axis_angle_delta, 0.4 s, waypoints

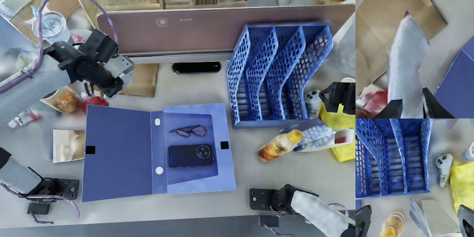R 277 -448 311, 48 -1 -88, -1 -100 1, 90. L 350 178 138, 18 -15 -97, -65 -76 0, 17. Camera 65 -41 778, 27 1 -96, 5 -100 1

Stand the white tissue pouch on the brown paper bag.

right position: 0.0 0.0 0.0
left position: 4.4 -5.3 -8.6; rotation: -0.08 -0.07 -0.99 11.7; gripper: 0.2
